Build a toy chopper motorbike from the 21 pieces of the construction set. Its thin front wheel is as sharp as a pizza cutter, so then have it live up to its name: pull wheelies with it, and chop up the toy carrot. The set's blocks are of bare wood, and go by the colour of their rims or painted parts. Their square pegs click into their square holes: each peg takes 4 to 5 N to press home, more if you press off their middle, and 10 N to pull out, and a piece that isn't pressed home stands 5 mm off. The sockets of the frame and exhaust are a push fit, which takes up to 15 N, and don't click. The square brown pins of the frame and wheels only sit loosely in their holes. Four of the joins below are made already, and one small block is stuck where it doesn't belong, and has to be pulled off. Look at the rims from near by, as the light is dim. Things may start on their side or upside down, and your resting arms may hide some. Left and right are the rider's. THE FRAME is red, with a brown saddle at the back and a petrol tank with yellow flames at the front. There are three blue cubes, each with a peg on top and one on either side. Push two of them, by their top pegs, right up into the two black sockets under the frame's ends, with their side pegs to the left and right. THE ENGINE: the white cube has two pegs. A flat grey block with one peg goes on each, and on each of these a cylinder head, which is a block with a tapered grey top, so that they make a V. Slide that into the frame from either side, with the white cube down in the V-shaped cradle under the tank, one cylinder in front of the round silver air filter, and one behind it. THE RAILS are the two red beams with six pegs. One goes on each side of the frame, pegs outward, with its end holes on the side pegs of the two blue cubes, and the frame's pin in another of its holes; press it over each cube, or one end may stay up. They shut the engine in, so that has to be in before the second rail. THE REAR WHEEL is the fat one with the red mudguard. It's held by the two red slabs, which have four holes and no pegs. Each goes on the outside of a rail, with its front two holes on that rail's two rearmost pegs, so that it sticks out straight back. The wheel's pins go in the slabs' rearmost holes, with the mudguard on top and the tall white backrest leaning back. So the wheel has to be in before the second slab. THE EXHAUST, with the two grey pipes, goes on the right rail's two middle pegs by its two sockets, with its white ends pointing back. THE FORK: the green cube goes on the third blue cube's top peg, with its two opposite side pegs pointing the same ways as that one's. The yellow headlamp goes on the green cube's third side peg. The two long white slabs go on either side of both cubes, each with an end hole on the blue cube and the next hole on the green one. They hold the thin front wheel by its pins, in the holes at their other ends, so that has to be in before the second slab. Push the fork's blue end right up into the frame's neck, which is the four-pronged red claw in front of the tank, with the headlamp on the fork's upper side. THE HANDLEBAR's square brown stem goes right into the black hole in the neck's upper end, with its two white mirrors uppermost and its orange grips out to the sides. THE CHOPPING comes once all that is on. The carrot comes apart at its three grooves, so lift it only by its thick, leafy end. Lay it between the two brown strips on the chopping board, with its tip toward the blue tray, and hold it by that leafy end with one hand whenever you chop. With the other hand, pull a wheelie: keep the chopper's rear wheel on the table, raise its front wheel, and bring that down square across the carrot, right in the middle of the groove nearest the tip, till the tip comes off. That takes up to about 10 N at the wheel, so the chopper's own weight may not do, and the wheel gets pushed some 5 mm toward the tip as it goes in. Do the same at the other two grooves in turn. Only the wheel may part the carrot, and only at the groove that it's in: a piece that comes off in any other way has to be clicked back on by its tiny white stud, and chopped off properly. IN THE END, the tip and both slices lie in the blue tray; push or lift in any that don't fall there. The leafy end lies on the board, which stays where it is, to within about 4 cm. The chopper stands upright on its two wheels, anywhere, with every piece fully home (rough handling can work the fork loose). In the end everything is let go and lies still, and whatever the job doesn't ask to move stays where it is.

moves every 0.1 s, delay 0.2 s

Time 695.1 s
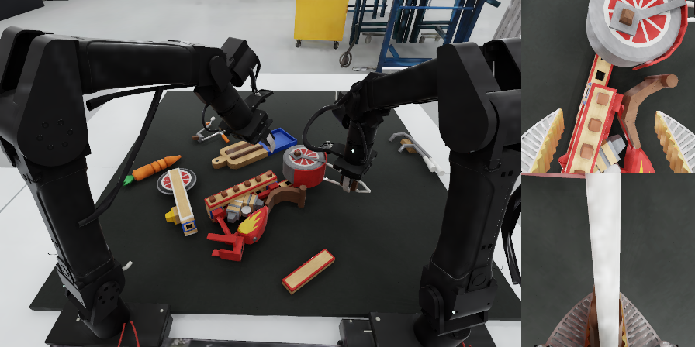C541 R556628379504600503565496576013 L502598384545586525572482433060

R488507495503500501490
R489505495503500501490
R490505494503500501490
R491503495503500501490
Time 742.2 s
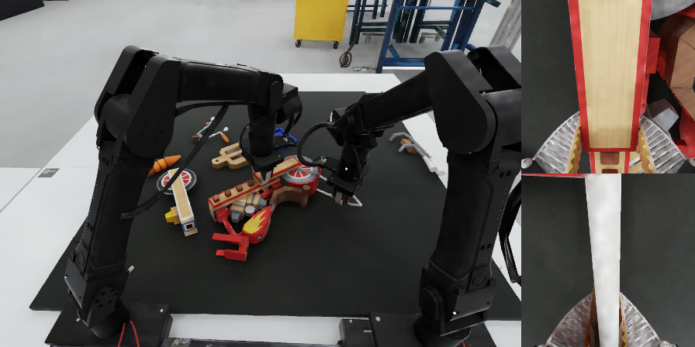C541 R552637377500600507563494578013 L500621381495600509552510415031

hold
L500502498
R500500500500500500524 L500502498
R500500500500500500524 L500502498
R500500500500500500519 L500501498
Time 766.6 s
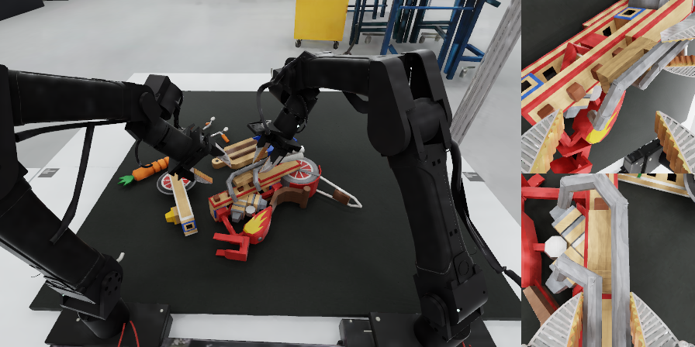C541 R499611382448583479446487583027 L477604370565575515574434511060

R503500495497500500490
R503499495497500500490
R503499495497500500490
R503499495497500500490
R503499495497500500490
R503499495497500500490
R503499495497500500490
R502499495497500500490
R502499495
R502499495
R502499495
R502499495
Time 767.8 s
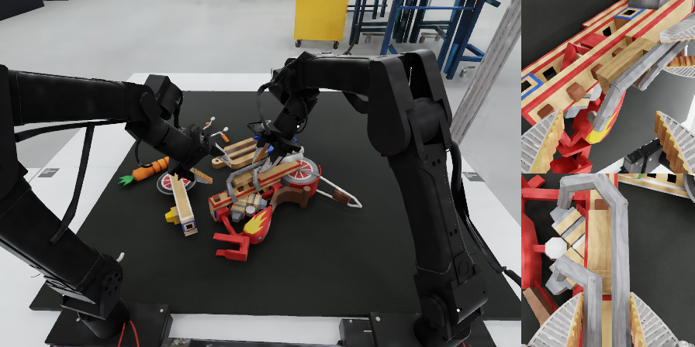C541 R499611381447582479446487583027 L477604370565575515574434511060

R502499495
R502499495
R501499496
R501499497
R501499497
R501499497
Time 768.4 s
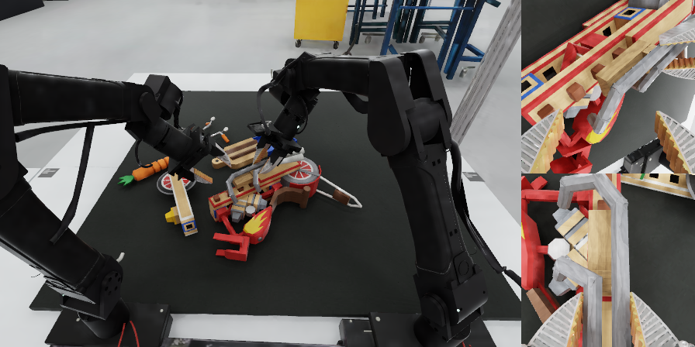C541 R499611381448582478446488584027 L477604370565575515574434511060

R501499497
R501498498
R501498498
R501498498
R500498498
R500498498
R501498499
R501500499
R502503500500501501490
R502505500
R502505502501501502490
R499499507504501503490
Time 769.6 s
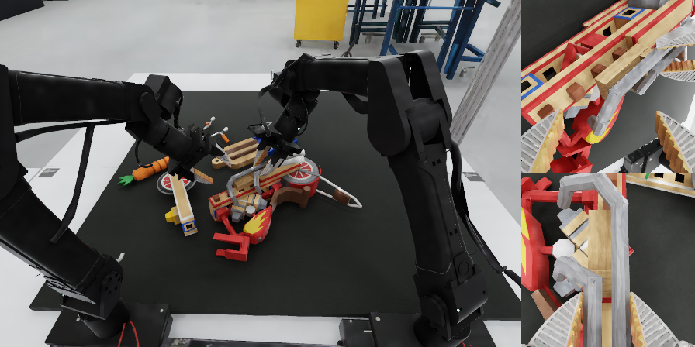C541 R500612379448582476446491584027 L477604370565575515574434511060

R499496509504501504490
R500495509505501503490
R500494508504501502490
R500495508505500502490
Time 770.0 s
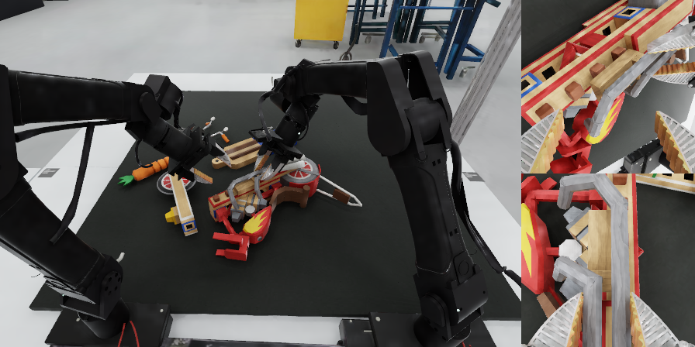C541 R500614379447581474447492584027 L477604370565575515574434511060

R500494508505500501490
R500494508505500501490
R500494508505500501490
R500495508505500501490
R500494508505500501490
R500494508505500501490
R500495508505500501490
R500495508505500501490
R500495508505500501490
R500495508505500501490
R500495508505500501490
R500495507504500501490
R501495506504500501490
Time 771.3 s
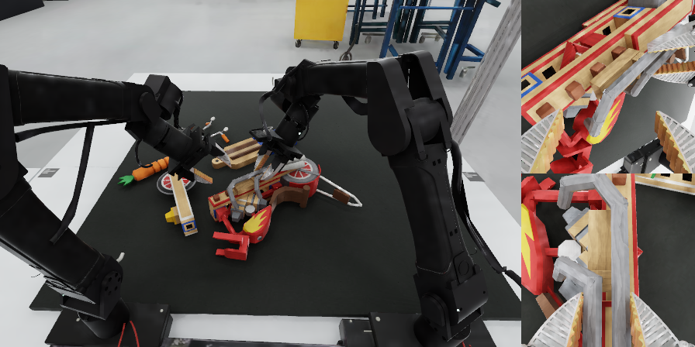C541 R500614379447581475447491584027 L477604370565575515574434511060

R501495505503501501490
R501495505
R501495504
R502495503
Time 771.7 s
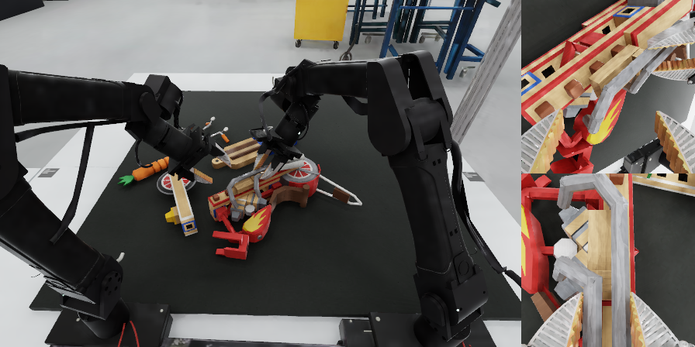C541 R499614380446581476447489584027 L477604370565575515574434511060

R502495502
R502495502
R502495501
R502495501
